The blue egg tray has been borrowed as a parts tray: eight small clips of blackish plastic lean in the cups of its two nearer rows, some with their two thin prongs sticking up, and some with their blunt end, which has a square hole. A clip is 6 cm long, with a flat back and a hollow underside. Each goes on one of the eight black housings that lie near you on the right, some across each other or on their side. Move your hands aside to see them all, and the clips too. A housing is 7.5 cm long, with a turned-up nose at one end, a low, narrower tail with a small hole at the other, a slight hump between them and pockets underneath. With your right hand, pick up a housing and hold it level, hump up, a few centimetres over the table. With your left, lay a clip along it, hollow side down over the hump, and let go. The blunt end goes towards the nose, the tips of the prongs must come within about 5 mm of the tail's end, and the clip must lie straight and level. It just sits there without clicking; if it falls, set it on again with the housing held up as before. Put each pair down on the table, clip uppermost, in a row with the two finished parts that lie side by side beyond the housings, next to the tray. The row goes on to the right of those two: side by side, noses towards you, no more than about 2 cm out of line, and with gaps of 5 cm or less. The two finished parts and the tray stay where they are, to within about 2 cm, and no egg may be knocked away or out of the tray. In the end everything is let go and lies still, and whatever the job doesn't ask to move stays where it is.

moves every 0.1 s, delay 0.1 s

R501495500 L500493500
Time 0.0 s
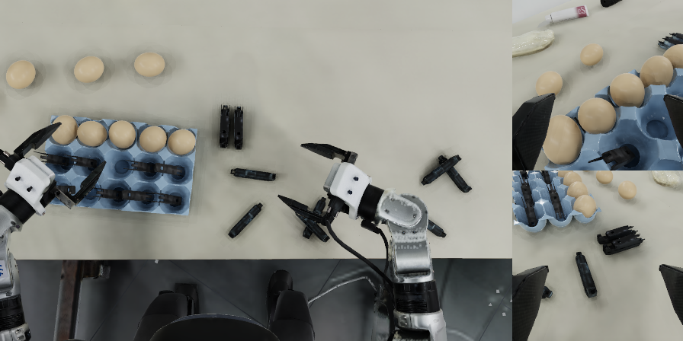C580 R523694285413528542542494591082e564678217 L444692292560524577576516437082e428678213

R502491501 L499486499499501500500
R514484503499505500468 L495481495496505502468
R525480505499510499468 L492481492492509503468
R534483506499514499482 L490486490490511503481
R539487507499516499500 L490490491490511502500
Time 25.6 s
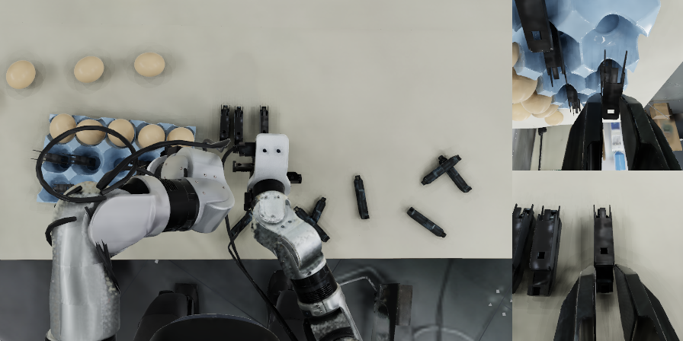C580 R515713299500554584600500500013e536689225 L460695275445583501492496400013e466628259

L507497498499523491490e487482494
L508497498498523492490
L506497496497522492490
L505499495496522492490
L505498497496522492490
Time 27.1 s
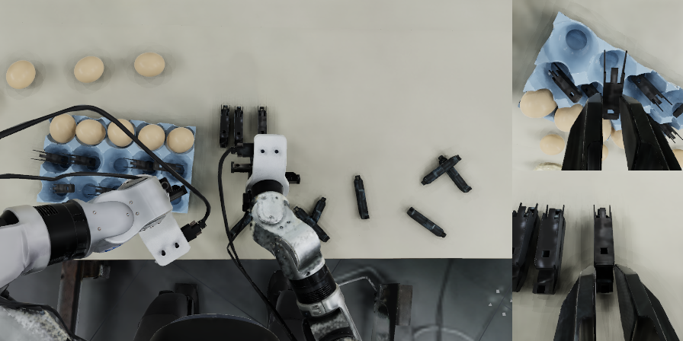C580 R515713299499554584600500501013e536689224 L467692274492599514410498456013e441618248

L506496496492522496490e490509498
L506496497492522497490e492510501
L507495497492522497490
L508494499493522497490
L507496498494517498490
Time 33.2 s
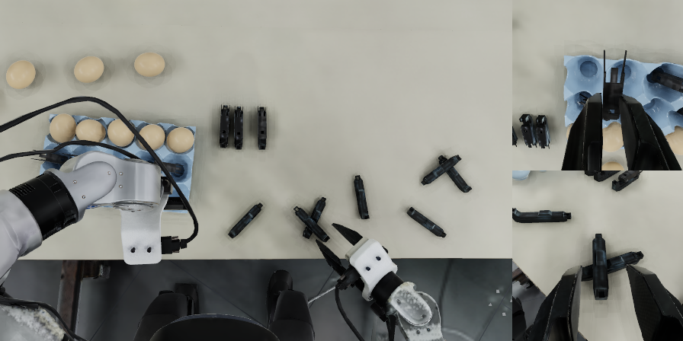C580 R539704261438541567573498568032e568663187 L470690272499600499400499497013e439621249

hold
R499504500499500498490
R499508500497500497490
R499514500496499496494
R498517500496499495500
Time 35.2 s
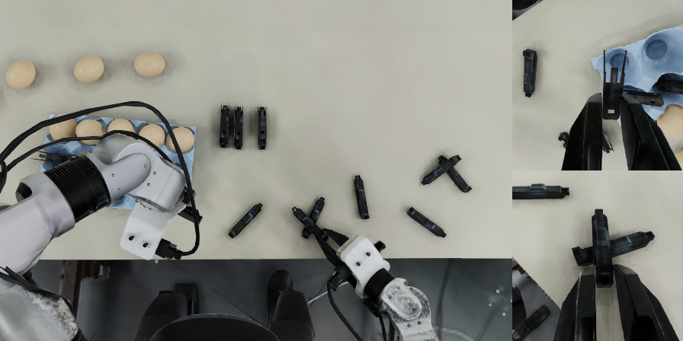C580 R538711260440548564572498569013e568666191 L481691273502600499414502551013e447624254

R491478508501494500490 L510502504501523500490e508513508
R482484514501488500490 L510502504501523499490e507514508
R474489518500483501490 L511501505501524499490
R469497518499479501490 L511500506501524500490
R469503515497478500490 L510501505501523500490
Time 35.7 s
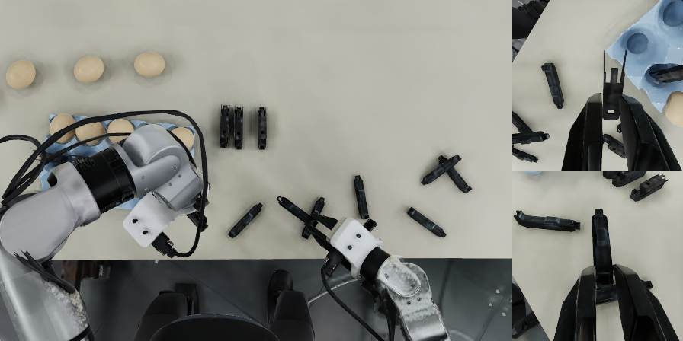C580 R529703269428546552556495583013e571667201 L487693273504600497438504578013e452628257

R469505516497478500490 L510501506501523500490
R469506516496477499490 L510501506501523500490
R470506516497477499490 L510500507502523500490
R472506515497479499490 L509500507502522500490e511492500
R483506509498486499490 L506501505502515500490e509489498
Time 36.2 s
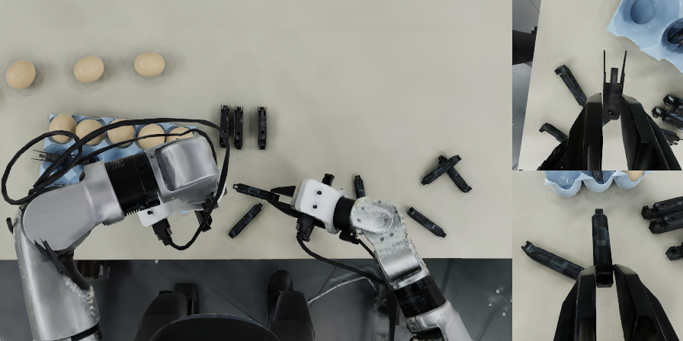C580 R513704278414547522524498597013e567672222 L493693273504600495468506595013e456631259

R487504509499488499490 L504502505502513500490
R486500510500488499490 L504504502500513501490
R484497513501488500490 L505503504501513501490
R489499510501491500490 L504502504501510501490
R492499508501493500490 L505503504501509500490
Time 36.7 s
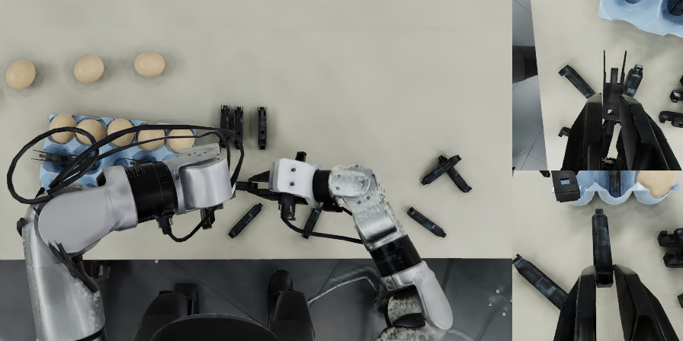C580 R507706282412548506506500600013e561673233 L495694273504600494486506599013e460628259

R493497508501494500490 L506503504501509500490e511492498
R493495508502495500490 L507504505502508500490e512490497
R494495507502496501490 L505504504501505500490
R496495506502497501490 L504507502
R498494505 L504505503501502500490
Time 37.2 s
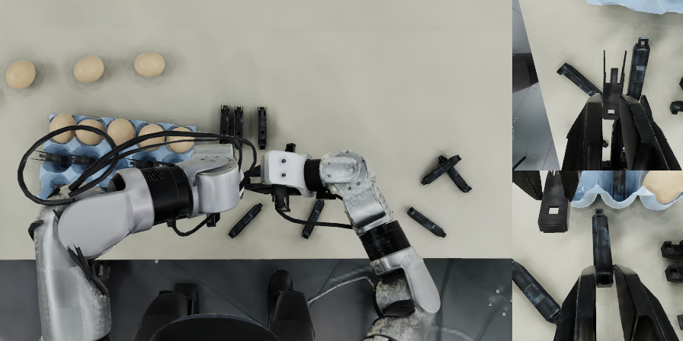C580 R504707283412548499500501600013e558673237 L499695274504600494497506600013e464626258

R498493505 L504505503
R498493504 L501504503e507497499
R498493505 L500503503e506496498
R498494503 L499501502
R499496503 L498501502
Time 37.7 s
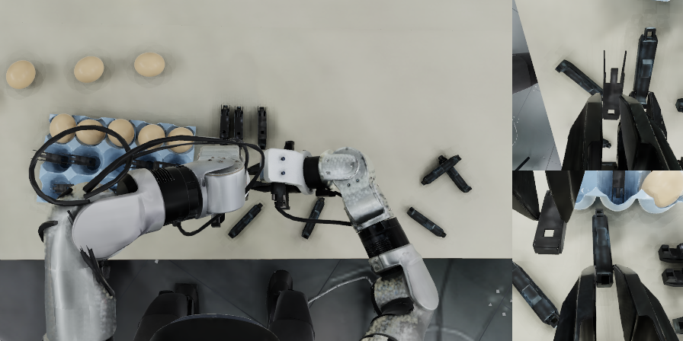C580 R504706284412548499499499600013e557673238 L500697273504600494498506600013e466626258

R499497501 L498500503
R500498501 L499500503
L499499503
L499499502
hold
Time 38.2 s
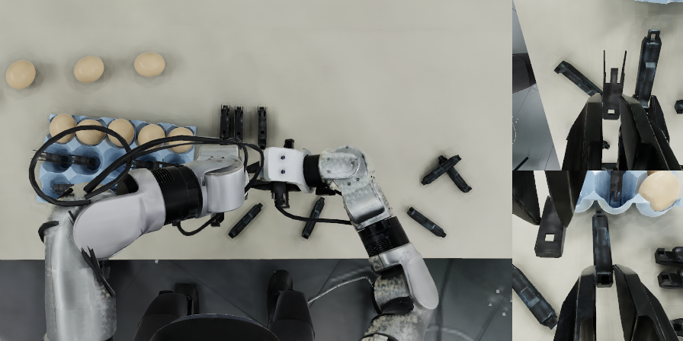C580 R504705284412548499499499600013e557673238 L500697274503600494498506600013e466626258

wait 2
L498501504500499501490
L497502507
L496503514501498502490
L495505515501498503490
L495505512501498503490
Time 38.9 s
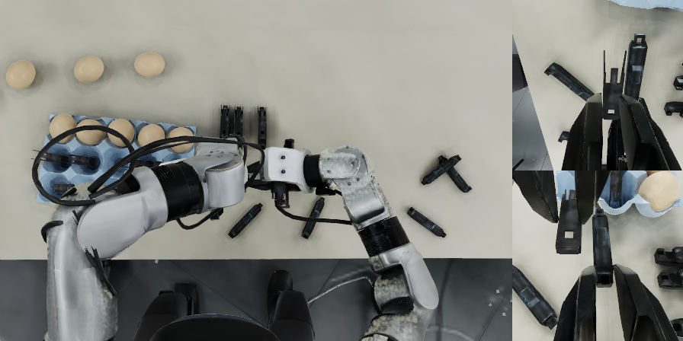C580 R504705284412548499499499600013e557673238 L499697278502600496496504600013e467626258

L495505510e509498498
L496505509e510498498
L498503506500499501490
L498504505
L499504504
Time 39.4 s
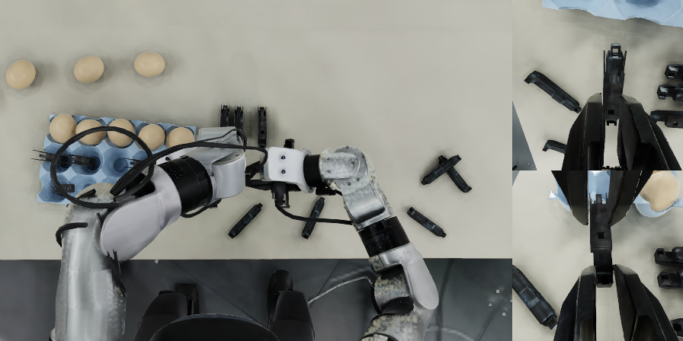C580 R504705284412548499499499600013e557673238 L498699281499600497495503600013e470627258

L499505503
L498506502
L498507501
L498507501
L499506501e505500499
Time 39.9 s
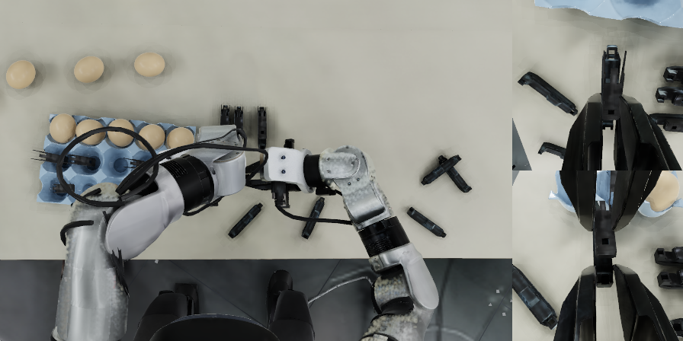C580 R504705284412548499499499600013e557673238 L498701281500600496494504600013e471628258

L499505501e505499499
L499503500
L498502501
L498501501
L498501501
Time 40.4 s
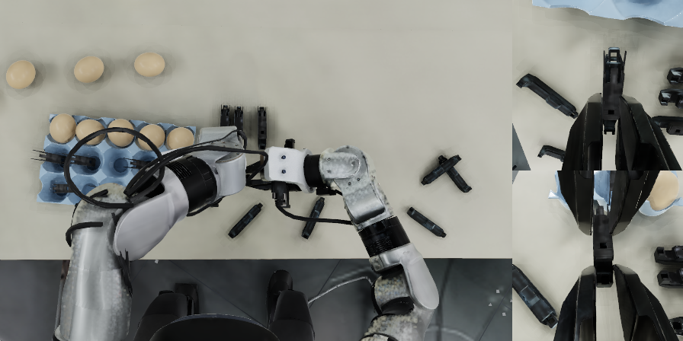C580 R504705284412548500499499600013e557673238 L498702281500600496495504600013e472628258

L498501501
L498501501
L498501500500499500522
L499501500500499500522
L499501499499500500516
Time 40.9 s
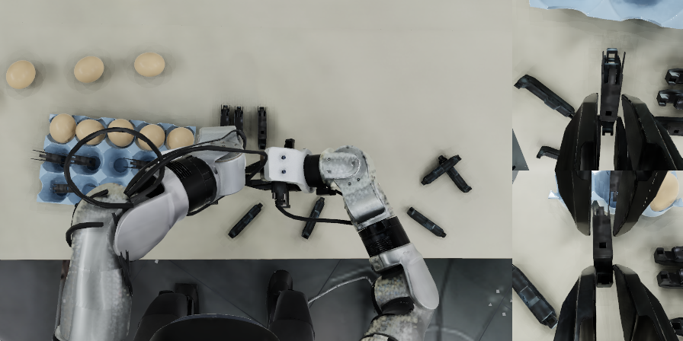C580 R504705284412548499499498600013e557673238 L498702282500600497494503600025e472628258

hold
hold
hold
hold
hold
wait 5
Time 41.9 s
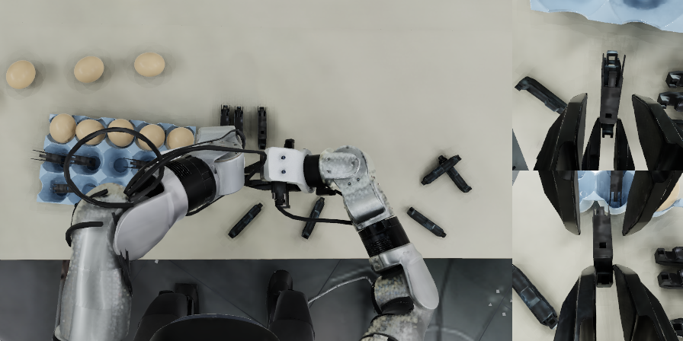C580 R504705284412548499499499600013e557673238 L497702282499600496494504600034e472628258

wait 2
L499495500
L498491500
L496484500501498500495
L493479499500496500495
L491483497500490500500
L491490495499485500500
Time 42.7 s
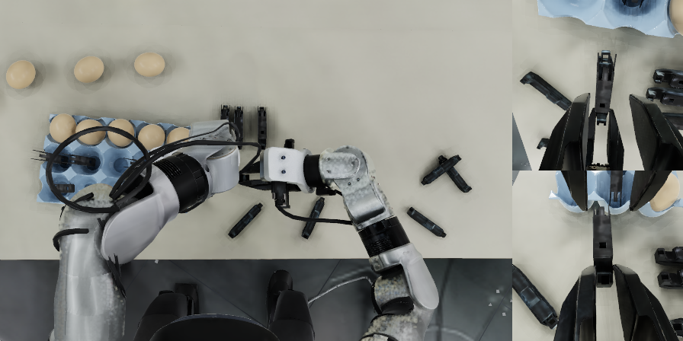C580 R504705284412548499499499600013e558673238 L495697283500600497490503600029e470624257

R501500501500503500490 L490497495499480500500
R502500503500506500490 L490499496499478500500
R504500505500513500490 L490500496499477500500
R507500507500518500490 L490501496499476500500
R508499509500521500490 L490502495499476500500
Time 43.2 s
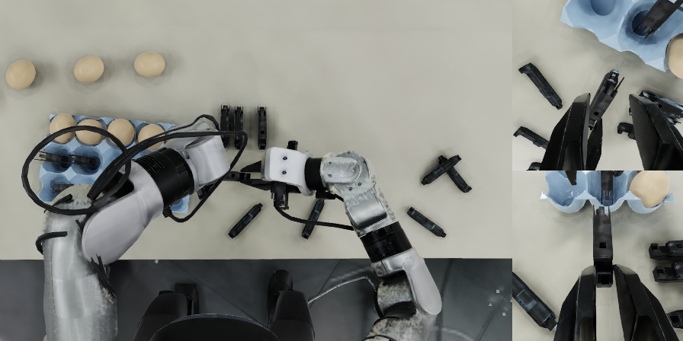C580 R505705285413548511512499599013e559674235 L490695283501600497458503591029e466623257

R508498510500522500490 L491502495499476499500
R509498510500523500490 L491502494499476499500
R509498510500523499490 L491502494498476499500
R510498510500523499490 L491502494498476500500
R510499510500523499490 L491502495498476500500
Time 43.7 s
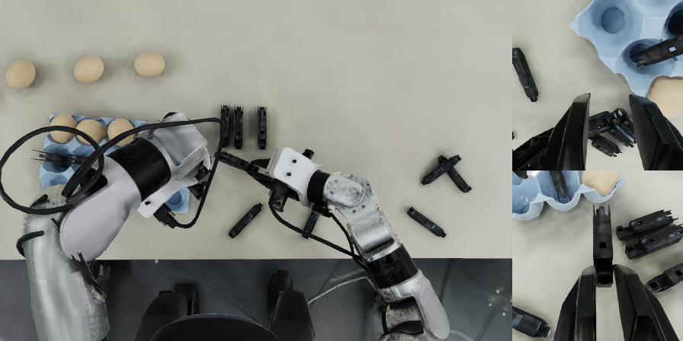C580 R510705289422548540545499589013e561676228 L484696283502600499428503569029e461623257

R510500509500523500490 L491502494499476499500
R510500510500523500490 L491502495499476499500
R511500509500523500490 L492502494499476499500
R511500509500523499490 L493501495499477499500e482503498
R512500508499523499490 L492501495499476499500e479504497
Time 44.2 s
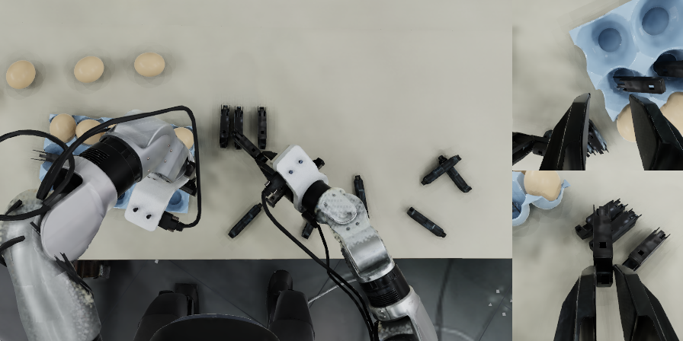C580 R514704292440547565573500568013e558681223 L478697282502600500408502538029e455623256

R512501508499523499490 L495501495499477498500
R512502507499523499490 L496501495500478498500
R512502506499523498490 L494502495499477499500
R512502506499523498490 L493501495499477499500
R511503506499522498490 L494501495499477499500e482505494
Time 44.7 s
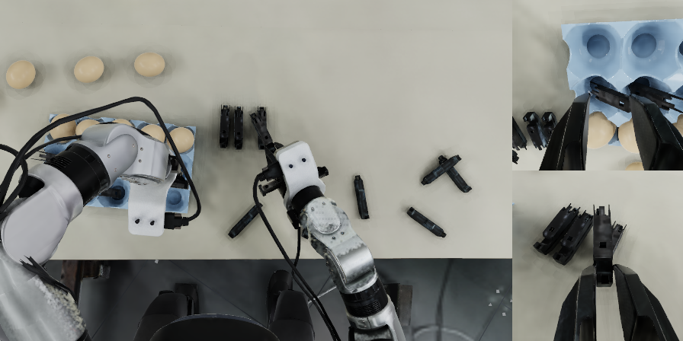C580 R518704295466548581592501538013e549686221 L472698282503600501400503503029e447624254

R512503506499522498490 L493501495500476499500e480506494
R513503505500523498490 L496500496500477498500
R512506504500521498490 L497499496500478499500
R510508504500519498490 L495501495499477499500
R507515503499513497490 L494501495499477499500
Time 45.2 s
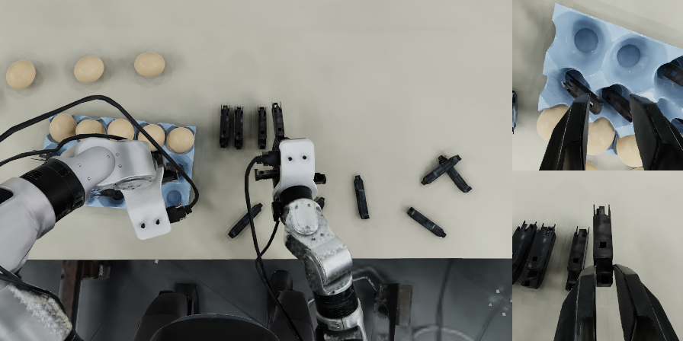C580 R522704297492548587600502509013e540689220 L467698281503600503404503471029e441625252

R503521501500508498490 L494501495499477499500e487505494
R500522499500503498490 L493500495500477499500e487506494
R496518498 L495500496500477499500
R494511498 L496500496500478499500
R495507498 L495501495499477499500
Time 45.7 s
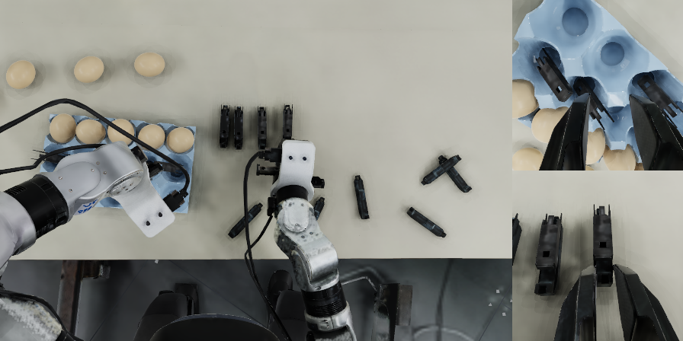C580 R525712298503549587600500497013e537690218 L461699280501600505424504436029e436626249

R495503498 L494501495499477499500
R494502497e495501497 L494502495499477499500
R494502497 L493502495499477499500
R496502497 L493502495499477499500
R497501497 L493502494499477499500
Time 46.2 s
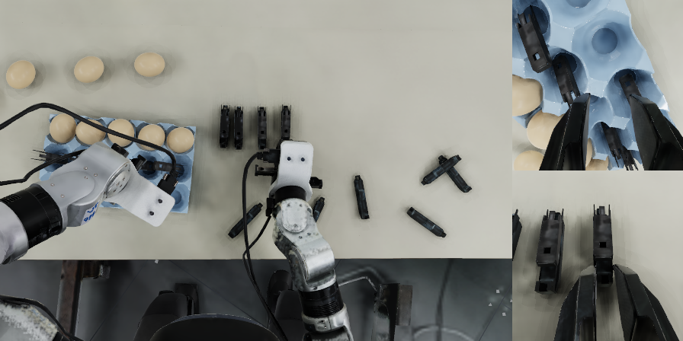C580 R525713298502549587600500497013e536690218 L455700278498600505452504413029e434626247

R496500498 L494502494499477499500
R496500498 L494502495499478499500e494507498
R498500499 L495502495499480499500e495507498
L498500497500485499500
L500499497500487499500
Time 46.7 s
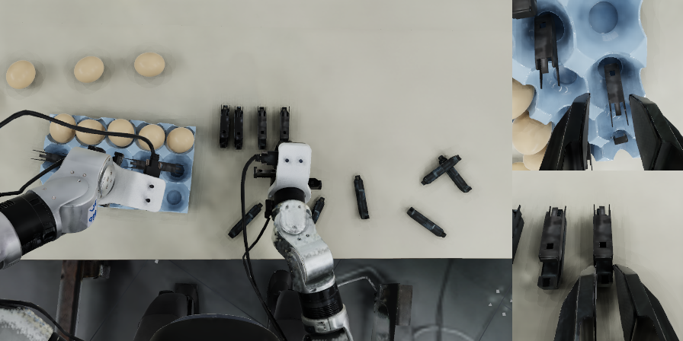C580 R524713297502548587600499498013e536690217 L450700277496600505483504402029e432628246

L498501497500486499500
L499501496499487499500
L500500497499490499500
L501500498500492499500
L502500498500495499500
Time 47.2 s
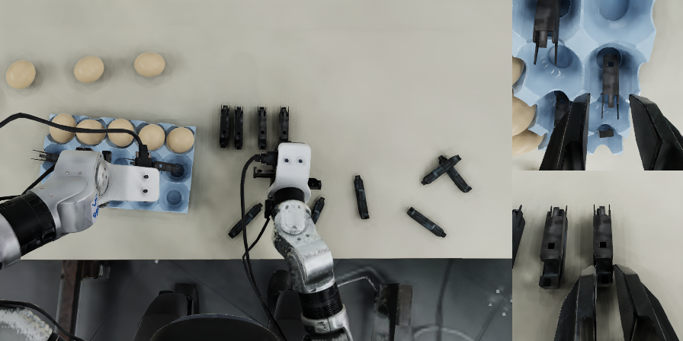C580 R524713297502549587600499498013e536690217 L448701276495600504501505400029e431628246

L503500498
L505500498
L505500498
L505501498
L505501498
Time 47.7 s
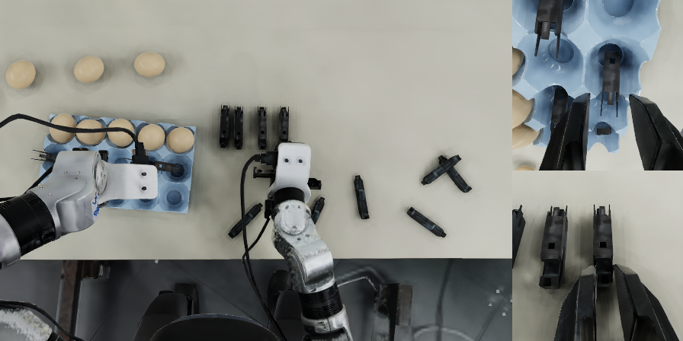C580 R524713297502549587600499498013e536690217 L448701276495600505504505400029e431629246

L504500498
L503500499
L502500499
hold
hold
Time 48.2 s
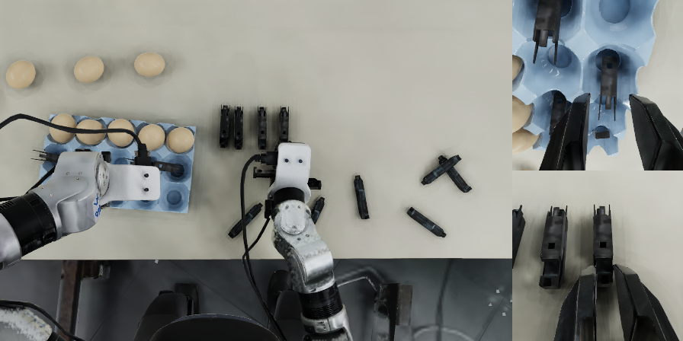C580 R524713297502549587600499498013e536690217 L449701275496600504503504400029e431629246

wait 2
R500500500500500500515 L500502501499501500491
R500500500500500500515 L499504501498502500491
R500500500500500500511 L498508502498502500495
L497510503499503500500
R500495497 L497511503
